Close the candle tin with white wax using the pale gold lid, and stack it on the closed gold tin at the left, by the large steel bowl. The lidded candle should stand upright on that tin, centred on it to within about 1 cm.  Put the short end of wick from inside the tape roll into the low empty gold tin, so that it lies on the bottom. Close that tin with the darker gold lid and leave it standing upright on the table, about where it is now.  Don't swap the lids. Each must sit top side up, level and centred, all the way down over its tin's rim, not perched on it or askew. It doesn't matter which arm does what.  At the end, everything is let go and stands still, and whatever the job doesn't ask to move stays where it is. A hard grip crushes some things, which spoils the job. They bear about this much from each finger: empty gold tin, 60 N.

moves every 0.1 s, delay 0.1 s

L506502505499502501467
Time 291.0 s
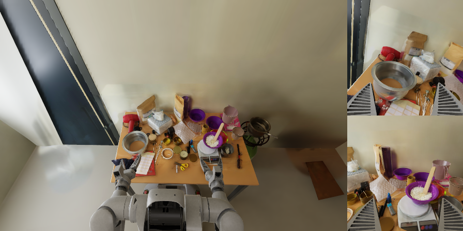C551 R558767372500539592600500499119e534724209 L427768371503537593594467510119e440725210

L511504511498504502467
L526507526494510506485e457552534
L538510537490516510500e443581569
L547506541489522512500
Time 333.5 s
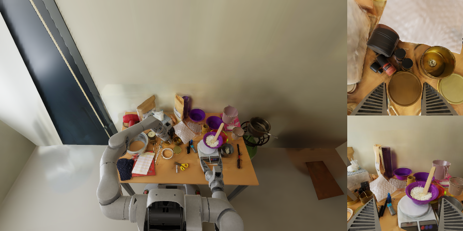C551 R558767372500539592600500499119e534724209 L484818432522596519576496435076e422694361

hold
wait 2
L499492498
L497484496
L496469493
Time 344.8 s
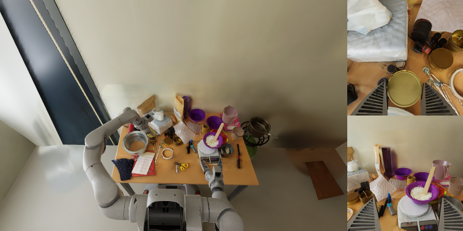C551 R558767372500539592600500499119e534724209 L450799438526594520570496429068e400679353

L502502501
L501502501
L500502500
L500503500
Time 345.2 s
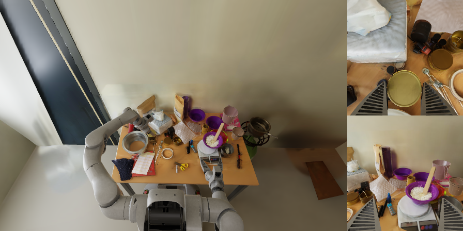C551 R558767372500539592600500499119e534724209 L451800438526594520570496428068e401679354

L500503500
L499503500499500501500
L499503500
L499502499499500502500
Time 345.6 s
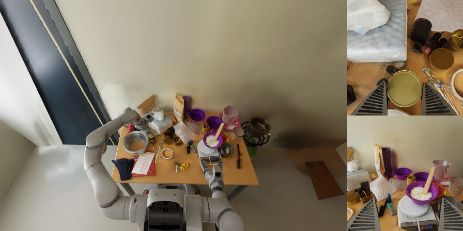C551 R558767372500539592600500499119e534724209 L451801439526595520570496428068e402680354

L498502499498500502500
L498502499498500503500
L497502499498499503500
L497502498
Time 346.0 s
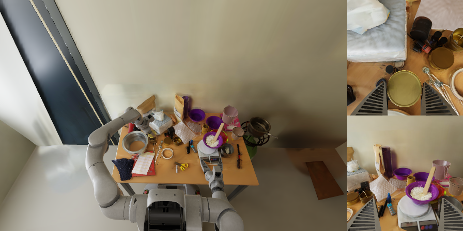C551 R558767372500539592600500499119e534724209 L451801439523596518570496428068e404679355

L497503498
L497502498
L497502498e506497502
L498502498e506497502
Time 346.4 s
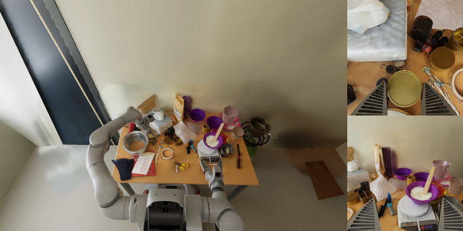C551 R558767372500539592600500499119e534724209 L451801439523596518570496429068e406679356

L500500500
L500500500
hold
L499500498
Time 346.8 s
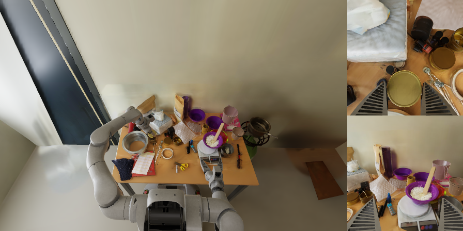C551 R558767372500539592600500499119e534724209 L451801439523596518570497429068e407678356

L499500498
L499500498500500500514
L499500499500500500510
L499500500500500500505
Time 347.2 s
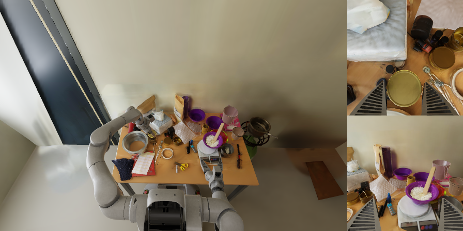C551 R558767372500539592600500499119e534724209 L451801438522596518570497429078e406678356

hold
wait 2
L499493498
L498486497
L495473493
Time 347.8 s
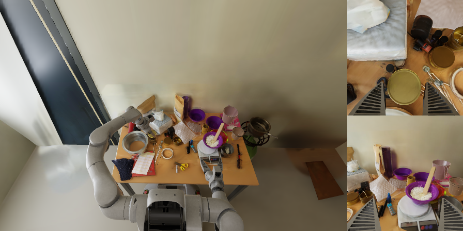C551 R558767372500539592600500499119e534724209 L450799438522596517570497429078e404676355

L492462490
L491462485
L493467481
L494475477
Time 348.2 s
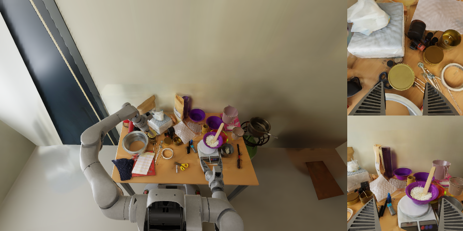C551 R558767372500539592600500499119e534724209 L448786431523596517570496429078e397670350

L495480476
L496488483
L497494491e495488493
L498497497e499490497
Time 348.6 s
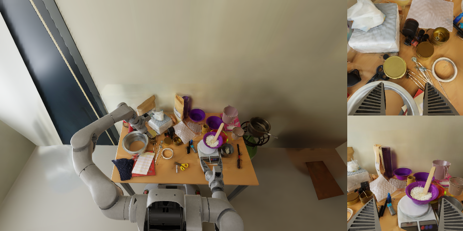C551 R558767372500539592600500499119e534724209 L446781422522596516570496429078e391667345

L502492506
L502496504
L501499502
L501499502
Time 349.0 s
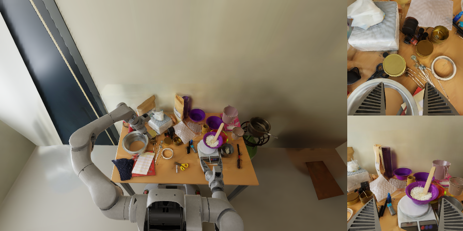C551 R558767372500539592600500499119e534724209 L447780423522596517570496429078e391665345

L501499502
L501499502
hold
hold
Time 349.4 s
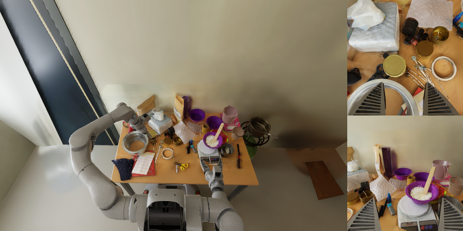C551 R558767372500539592600500499119e534724209 L447780424522596517570497429078e391665345

hold
hold
hold
hold
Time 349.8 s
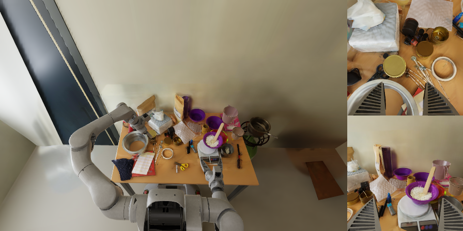C551 R558767372500539592600500499119e534724209 L447780424523596517570497429078e391665345

hold
hold
hold
hold
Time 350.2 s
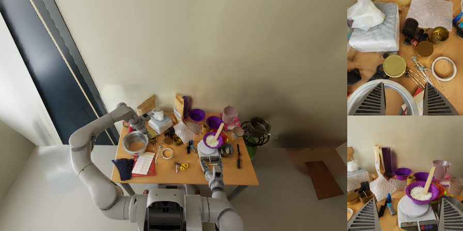C551 R558767372500539592600500499119e534724209 L447780424523596517570497429078e391665345

done
